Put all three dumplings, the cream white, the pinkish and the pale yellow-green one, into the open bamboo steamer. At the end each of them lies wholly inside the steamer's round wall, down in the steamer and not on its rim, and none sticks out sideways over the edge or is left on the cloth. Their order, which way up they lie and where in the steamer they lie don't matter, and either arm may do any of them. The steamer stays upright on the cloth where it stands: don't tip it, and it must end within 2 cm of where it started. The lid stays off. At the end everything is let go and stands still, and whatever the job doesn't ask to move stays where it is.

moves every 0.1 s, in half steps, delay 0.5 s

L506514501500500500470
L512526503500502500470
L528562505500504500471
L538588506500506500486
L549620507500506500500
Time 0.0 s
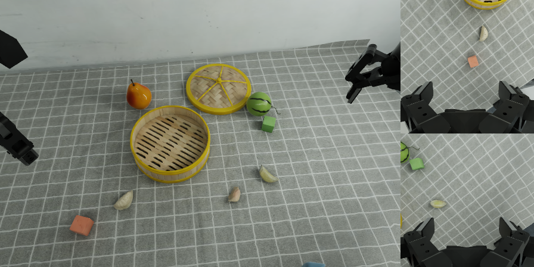C557 R570591319501600501584500446085 L422588301499600499583500444085

L553628510500506500500
L555636510498506500500
L553636508498508500500
L551638508498508500500
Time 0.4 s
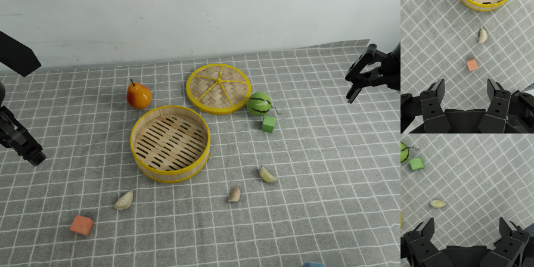C557 R570591319501600501584500446085 L425595302499600499582500443055

L552638506500508500500
L544622505500506500500
L536606502498506500500
L520574500
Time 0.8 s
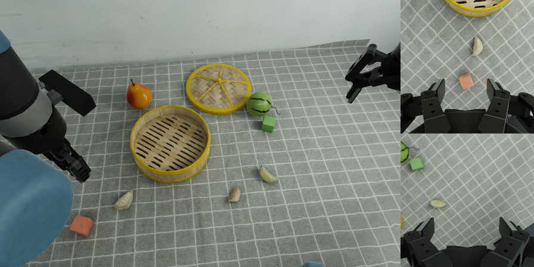C557 R570591319501600501584500446085 L435617305500600500580500440055

L510554497
L503526494
L501514494
L499506494
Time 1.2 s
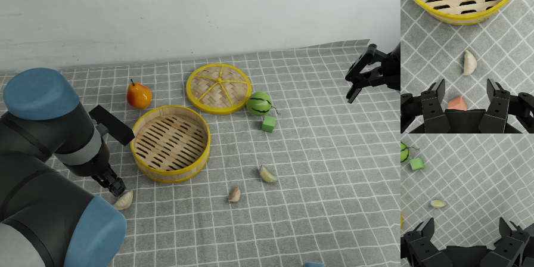C557 R570591319501600501584500446085 L444639307501600501577500436055

L497506494
L497506494
L497506494
L498504496
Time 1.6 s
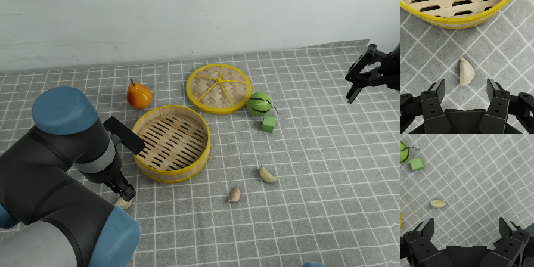C557 R570591319501600501584500446085 L447647308501600500576500435055

L498502496
hold
hold
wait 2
L502516502
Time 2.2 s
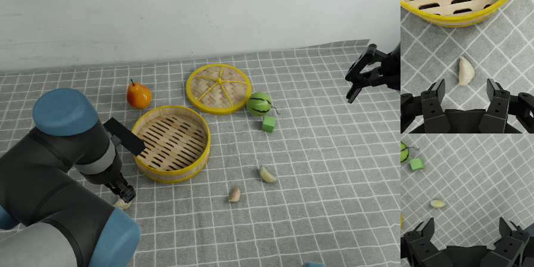C557 R570591319501600501584500446085 L447648307500600500576500435055

L504530502
L506556503500498500500
L504568502500496500500
L502564502
L500548500
L500530500
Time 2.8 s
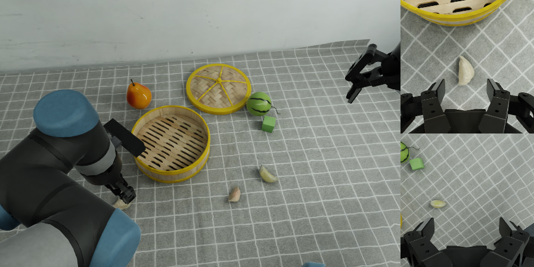C557 R570591319501600501584500446085 L447649307500600500576500435055

L500524500
L500512502502500500460
L500506500502500500460
L500500500500500500460
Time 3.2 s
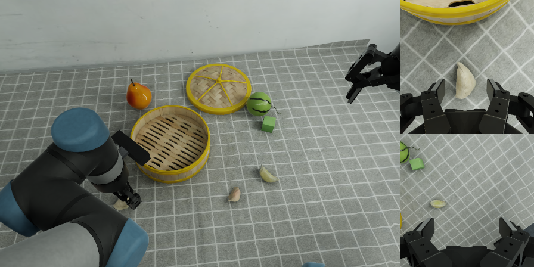C557 R570591319501600501584500446085 L447660307500600500577500436055

L500500502500500500461
L500500502500500500475
L500500504502500500476
L500500502500500500476
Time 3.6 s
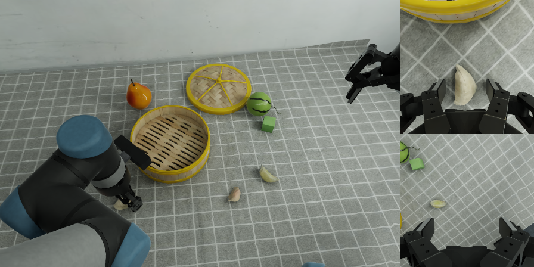C557 R570591319501600501584500446085 L447664307500600500577500436047

L500500502500500500476
L502482502
L502464504
L510424517
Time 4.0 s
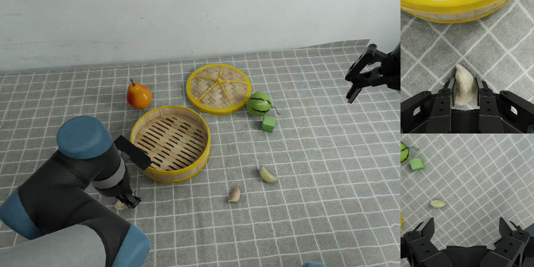C557 R570591319501600501584500446085 L447664307500600500577500436024

L517398530
L530380556
L538382571
L552404594
L557424605
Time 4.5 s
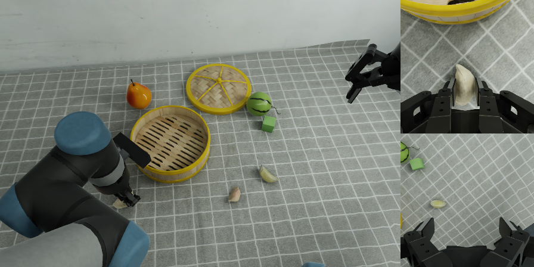C557 R570591319501600501584500446085 L447660307500600500577500436024

L557484605
L550524596
L535578568
L525596549
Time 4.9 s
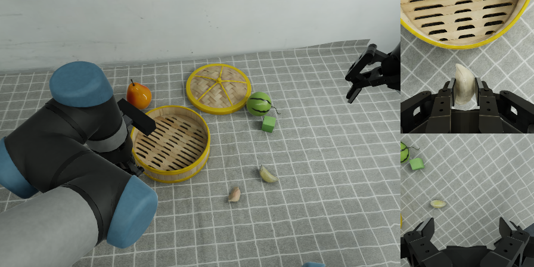C557 R570591319501600501584500446085 L453640317500600500577500436024

L512592523
L505570513
L498544502
L498534500
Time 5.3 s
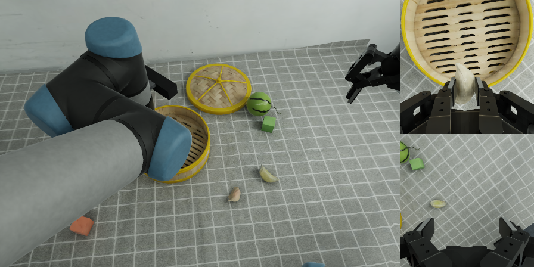C557 R570591319501600501584500446085 L463638335500600500577500436024

L498518500500500500521
L498510500500500500521
L498502500500500500521
L498502500500500502514
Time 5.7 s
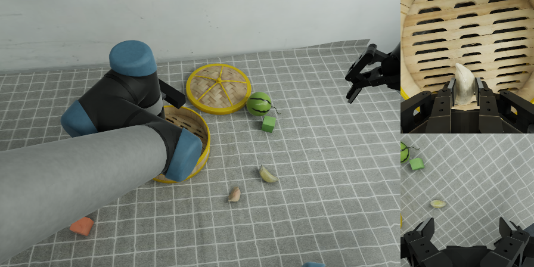C557 R570591319501600501584500446085 L465652339500600500577500436024

hold
hold
hold
hold
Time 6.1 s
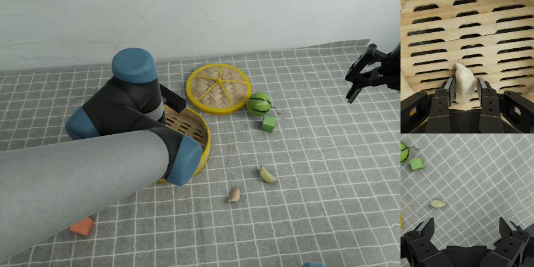C557 R570591319501600501584500446085 L465656340500600500577500436037

R490510499500500500470 L498480500
R478520496500500500470 L498460498
R451548493500498500473 L489416491
R433568489500496500488 L480386484
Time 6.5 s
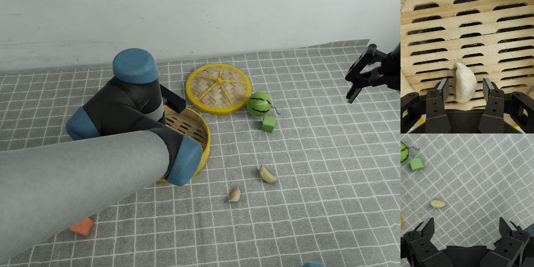C557 R570591319501600501584500446085 L465656339500600500577500436045

R411590486 L459366467
R405596485500496500500 L447366454
R399602485 L430378438
R401602485500496500500 L421388431
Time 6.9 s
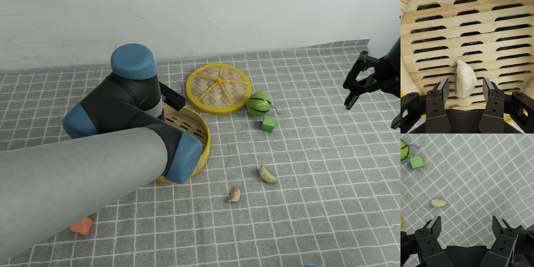C557 R568593318501600501584500446062 L465652339499600500577500436045

R401602485498496500500 L410406422
R401602485 L405414417
R403604485500496500500 L405432415
R403606483500496502500 L408442417
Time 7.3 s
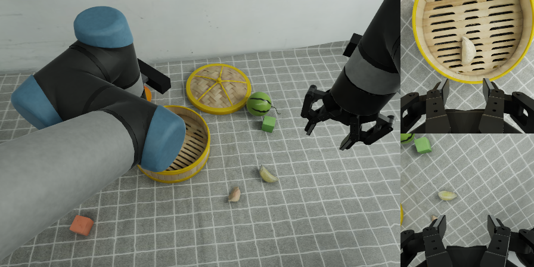C557 R552609316501600501585500448055 L457630332499600500577500436045

R417594487 L430464438
R431582488498496500500 L450478456
R456558493 L478492479
R472542495 L489496489
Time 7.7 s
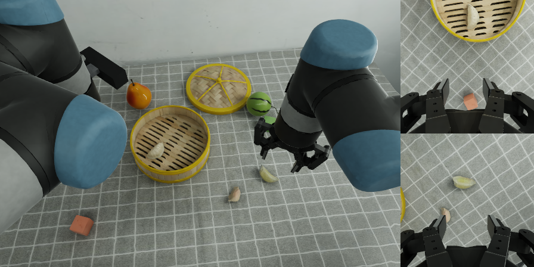C557 R534628313501600500586499450055 L441613318500600500577500436045

R490518499
R496508500
hold
hold
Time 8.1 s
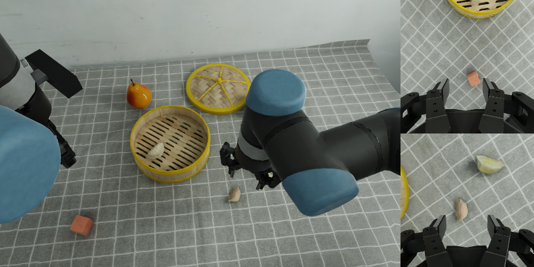C557 R521643311500600500587500451055 L430607309500600500577500436045

hold
hold
hold
R498516500
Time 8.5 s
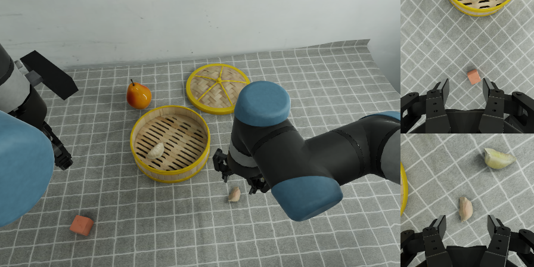C557 R517648310501600500588499452055 L429607307500600500577500436045

R496530498500498500500
R496554498500496500500
R496568498500494500500
R498564498
R498550498
R500530500
R500522500
R500510500500498500460
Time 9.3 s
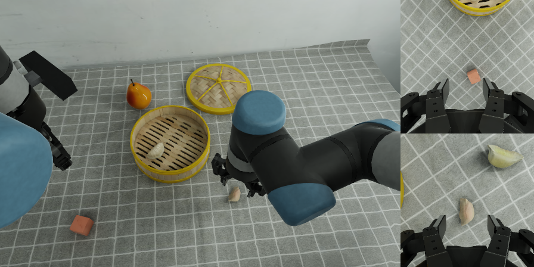C557 R517654310500600500589500454055 L429607307500600500577500436045

R500506500500498500460
R500502500500500500460
R500500500500500500463
R500500500500500500477
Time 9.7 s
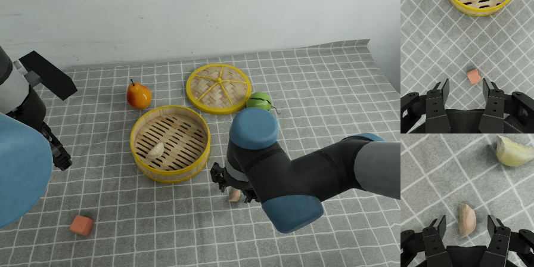C557 R517663310500600500589499455055 L429607307500600500577501436045

R500500500500500500481
R500500500500500500481
R500478502500500500481
R498458504
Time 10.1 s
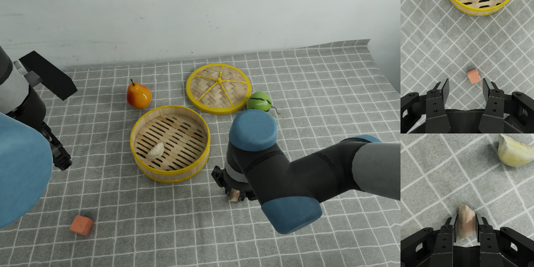C557 R517664310500600500589500455022 L429607307500600500577501436045

R484418520
R470396537
R442392568
R426408588
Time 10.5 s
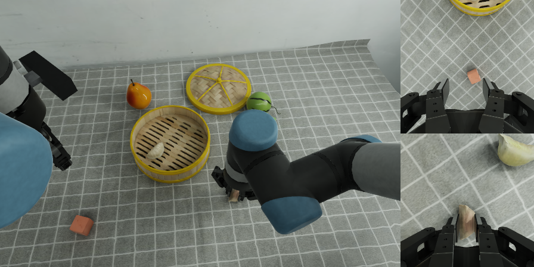C557 R517664310501600500589499455020 L429607307500600500577501436045

R410444609
R405466614
R403502616
R403518616
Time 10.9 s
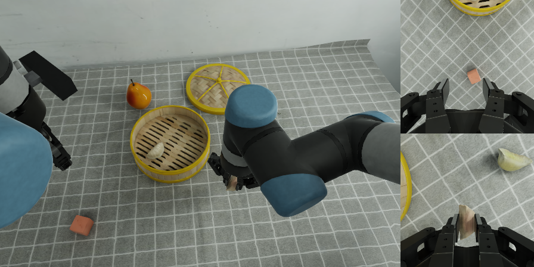C557 R513650314501600499589499455020 L429607307500600500577501436045

R414548603
R422564590
R449566557
R468558537
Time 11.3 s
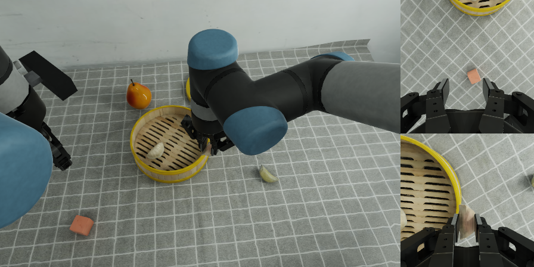C557 R500640330501600500589499455020 L429607307500600500577501436045

R488540515
R493530509
R498514502502500500520
R498508500500500500520
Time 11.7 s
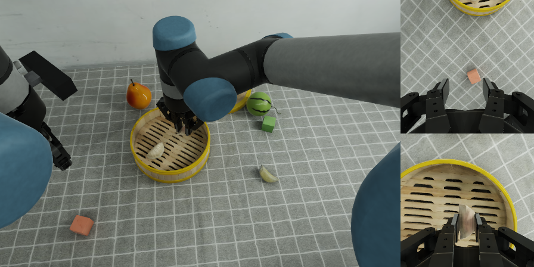C557 R482649350501600500589499455020 L429607307500600500577501436045

R498502500500500500520
R500500502500500500512
hold
hold
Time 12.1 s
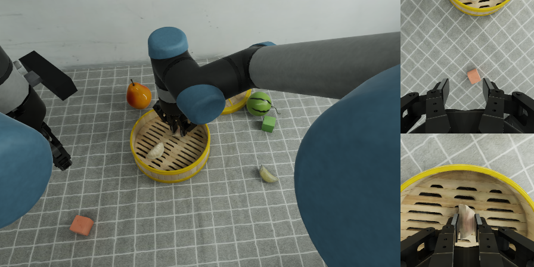C557 R480656354501600500589499455020 L429607307500600500577501436045

hold
hold
R502480498
R504462498
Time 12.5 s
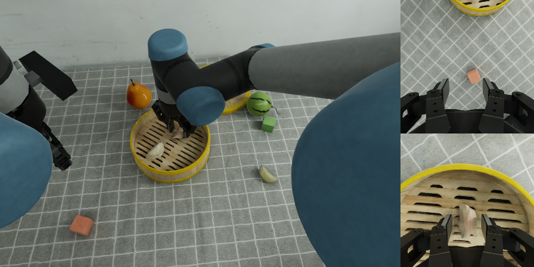C557 R480656354501600500590500455040 L429607307500600500577501436045

R530430485500498502500
R555412474500496502500
R587420457500472500515
R600442453502452500515
R604472449502428500513
R598482452500422500500
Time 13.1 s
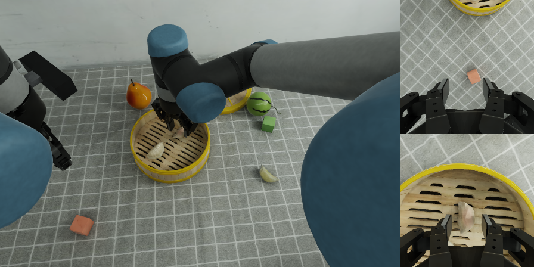C557 R481653353501600500590499456040 L429607307500600500577501436045

R591496456500412500500
R589500458500412500500
R589506456500410502500
R587508455500412500500
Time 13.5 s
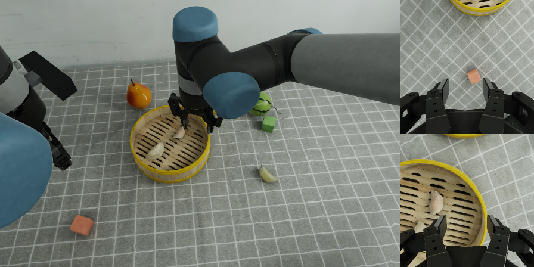C557 R496640345500600500597500474055 L429607307500600500577501436045

R592514454500416500500
R596520454502420500500
R591526456502438500500
R585528459502454500500
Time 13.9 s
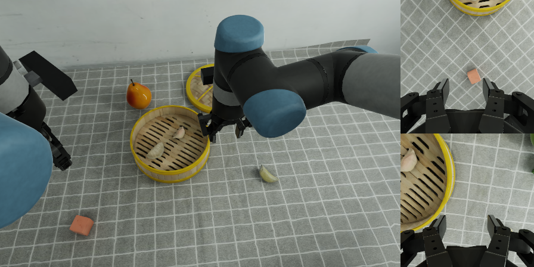C557 R510640338500600500598500521055 L429607307500600500577501436045

R557526472500476500500
R538524482500488500500
R515514494
R509506495
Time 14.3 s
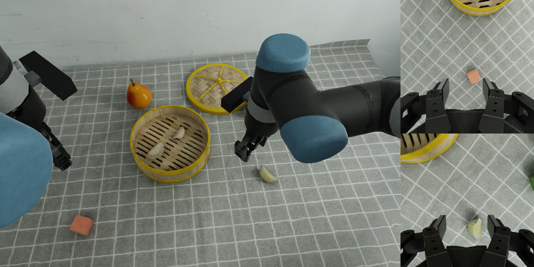C557 R527642330500600499573500568055 L429607307500600500577501436045

hold
hold
hold
hold
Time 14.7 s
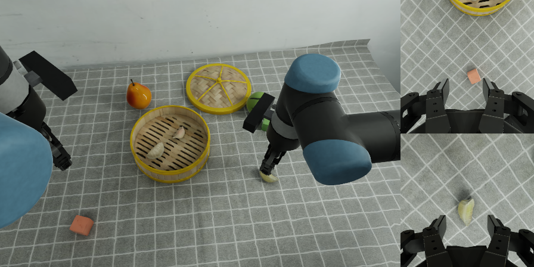C557 R539648324500600500557500582055 L429607307500600500577501436045

R500514498
R503528494500504500500
R503554492500506500500
R503568492500508500500
R500566496
R500552498
R500532500
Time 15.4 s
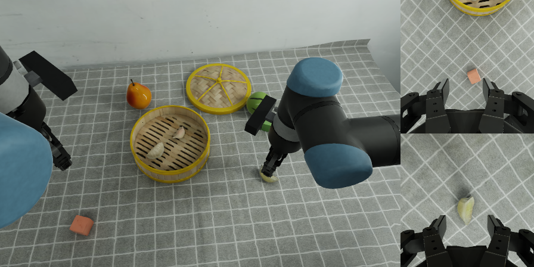C557 R540648324500600500557500582055 L429607307500600500577501436045

R500524500
R500512500500502500460
R500508498498502500460
R500502498498500500460
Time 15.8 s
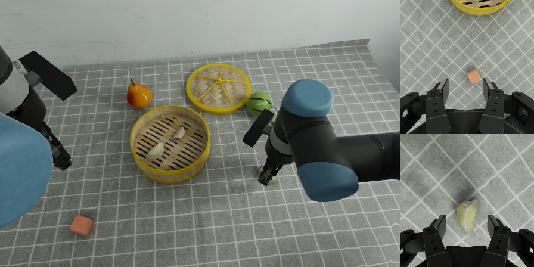C557 R540660322500600500560499580055 L429607307500600500577501436045

R500502500500500500463
R500502502500500500477
R500502502500500500477
R498484502500500500477
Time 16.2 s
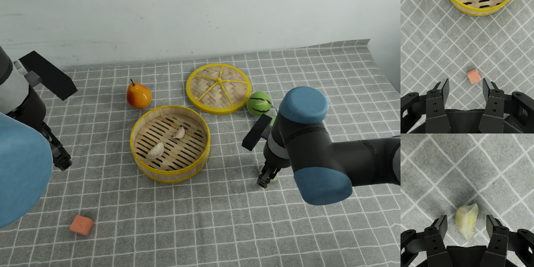C557 R540664323500600500560499580045 L429607307500600500577501436045

R494466501
R473432509
R452412515
R421400523
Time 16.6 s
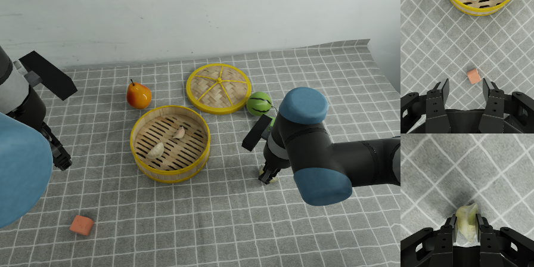C557 R540664322500600500560500580023 L429607307500600500577501436045

R405406526
R386418532
R380430533
R371452536
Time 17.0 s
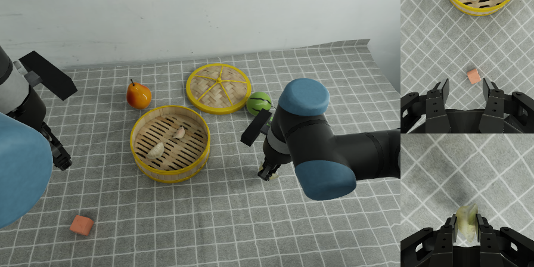C557 R537657323500600500560500580023 L429607307500600500577501436045

R367466536
R369506536
R373536534
R405576526
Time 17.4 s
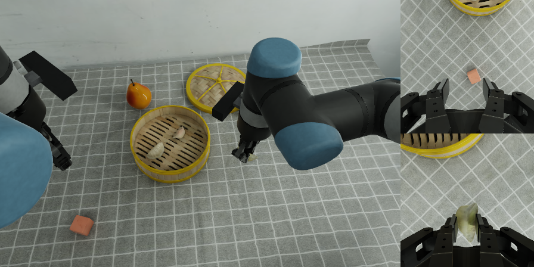C557 R520640328500600500560500580023 L429607307500600500577501436045

R432590519
R469584507
R483566504
R496542500
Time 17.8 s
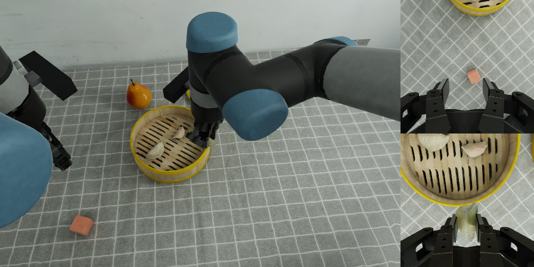C557 R497637334500600500560500580023 L429607307500600500577501436045

R496532500
R498518498500500500521
R498510498498500500521
R498504498498500500521
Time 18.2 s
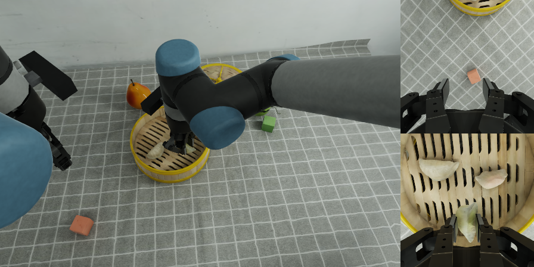C557 R485650337500600500560500580023 L429607307500600500577501436045

R498504498500500500512
hold
hold
hold
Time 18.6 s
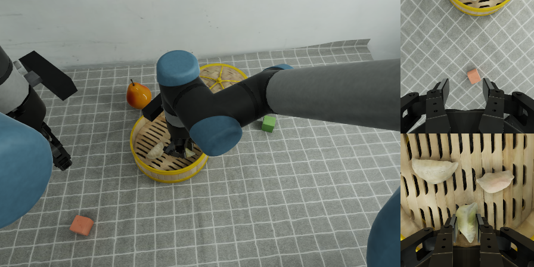C557 R485656338500600500560500580023 L429607307500600500577501436045

R500480500
R500458500
R508412499
R516380498
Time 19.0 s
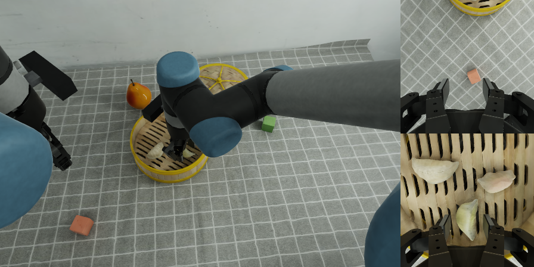C557 R485656337500600500560500580044 L429607307500600500577501436045

R539358494
R555358490
R580384485
R595406482
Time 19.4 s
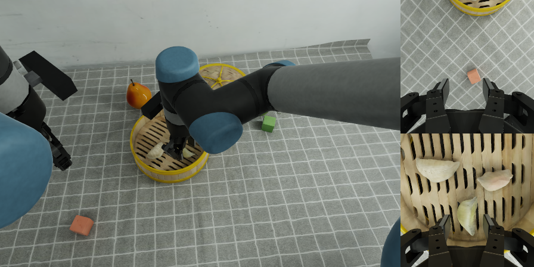C557 R485654337500600500560500580044 L429607307500600500577501436045

R582448485
R562472489
R529494493
R513496495
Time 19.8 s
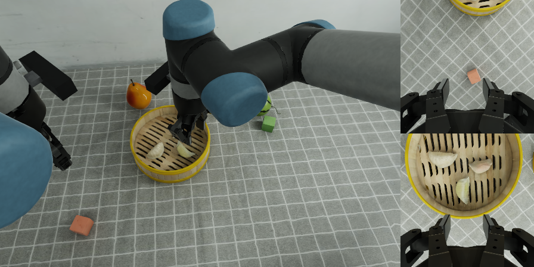C557 R493629335501600500560500580044 L429607307500600500577501436045

hold
hold
hold
hold
